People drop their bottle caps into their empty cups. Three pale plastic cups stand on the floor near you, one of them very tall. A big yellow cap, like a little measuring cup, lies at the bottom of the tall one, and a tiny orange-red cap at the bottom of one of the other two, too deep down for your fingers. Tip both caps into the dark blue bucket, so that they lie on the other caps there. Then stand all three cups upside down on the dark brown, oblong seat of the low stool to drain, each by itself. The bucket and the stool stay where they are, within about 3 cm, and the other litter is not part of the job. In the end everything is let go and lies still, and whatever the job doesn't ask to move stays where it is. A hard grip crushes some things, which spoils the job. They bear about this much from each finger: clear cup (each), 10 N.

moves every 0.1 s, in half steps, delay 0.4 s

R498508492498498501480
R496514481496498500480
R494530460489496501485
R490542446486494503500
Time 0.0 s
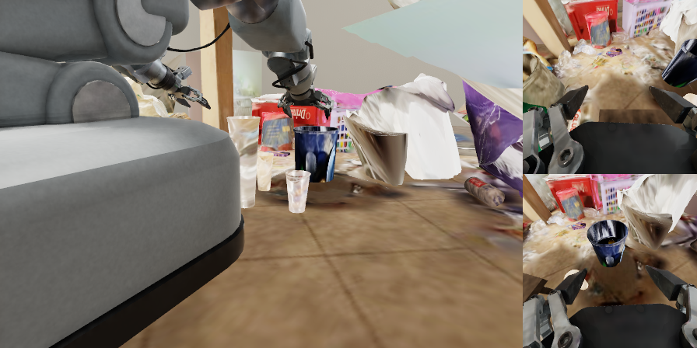C514 R536525494529558576593502463102e489468348 L448521549550554568579504439102e353472429

R495528462490496503500e527476475
R492530461490496503500e532474475
R486536451488492502500
R480544445486492503500
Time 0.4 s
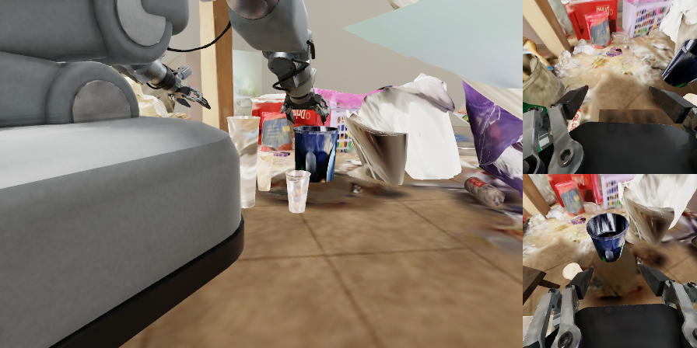C514 R534529489526561574594502466082e490466346 L448521549550554568579504439102e353472429

R478542446486492503500
R477542444486492503500
R479540447486494503500e528470480
R486526467490496503500e530478488
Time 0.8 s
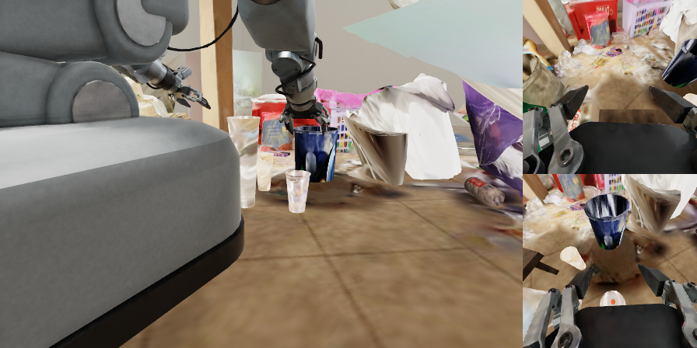C514 R532536481522568570595501469082e495460341 L448521549550554568579504439102e353472429

R485520474492496502500
R484520475494496501500
R483520473492496502500
R485516478494496501500e524484493
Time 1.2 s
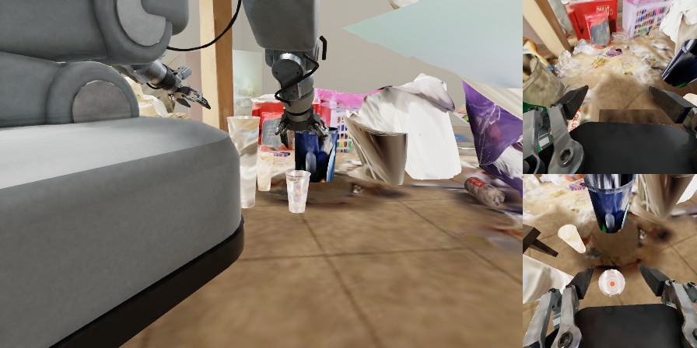C514 R529543471518574565596501473082e498456337 L448521549550554568579504439102e353472429

R487512482497496502500e528484496
R490510487497498502500
R492512486496498500500
R490510487
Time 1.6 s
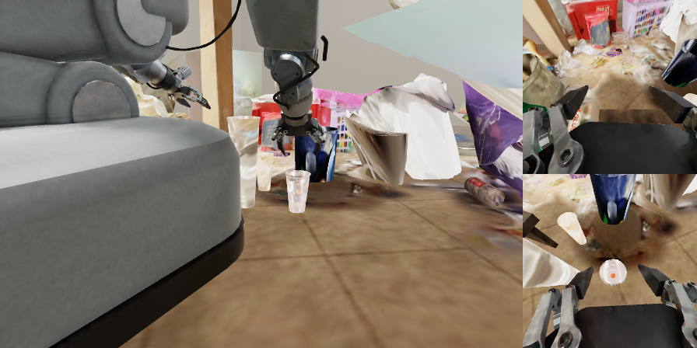C514 R526547466515577562597501475082e501453335 L448521549550554568579504439102e353472429

R492510486496498500500e522488499
R492510486e530486499
R496504493
R496504497
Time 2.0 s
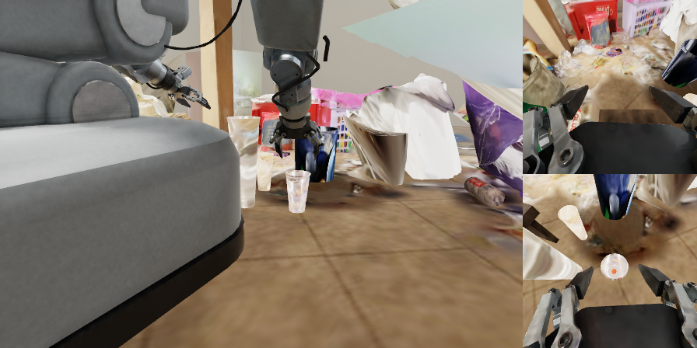C514 R524548464514578561597501477082e504451335 L448521549550554568579504439102e353472429

hold
hold
hold
hold
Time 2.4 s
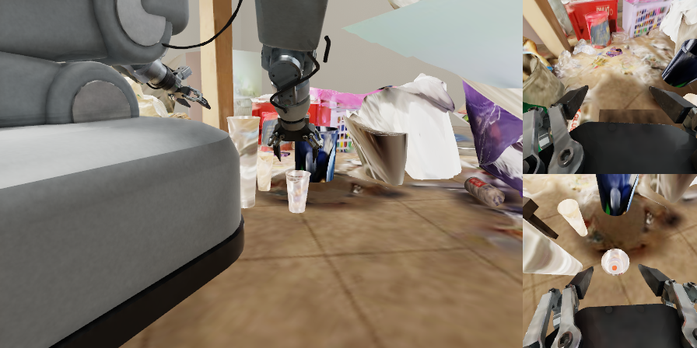C514 R523549462513579559597500477082e507450334 L448521549550554568579504439102e353472429

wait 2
R499506503 L500500500500500500495
R500514504 L500500500500500500495
R502526508 L500500500500500500494e477494520
R502538512499498503500e516518521 L500500500500500500494e471492526
R503546514e517522527 L503496501499502498494
R508550514 L509494500495500496494
R503550514499500498495 L513486502490502490494
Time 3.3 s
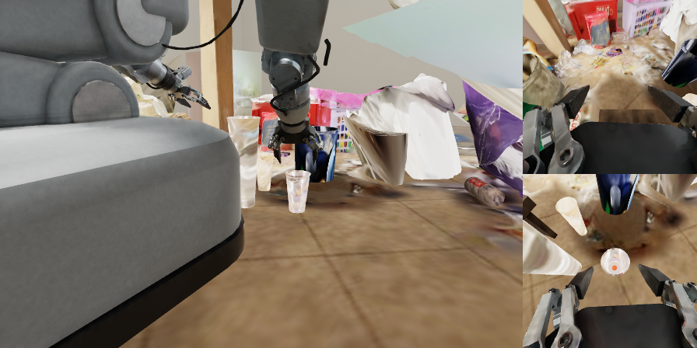C514 R524552463513579559597500477082e508451336 L448521549550554567579504439098e352472429

R502546515500500500495 L518478504487502485494e478498535
R501540513498500501494 L518470508486502483494e474496544
R503534510498500501494 L520470507484504484494
R499524507500500500494e509510516 L524468505482504480494
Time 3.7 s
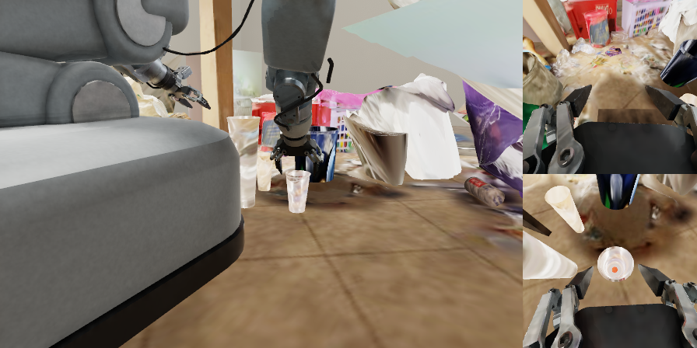C514 R525560466512580559598501478081e510455340 L449520548551555565578501438091e350471432

R500516504500500500494e509506511 L523468508482504480494
R501508502500500500494 L525470507481504479494e483498547
R500504500500500500494 L523470508481504479494e474494556
R497502502500500500494 L517476509481504483494
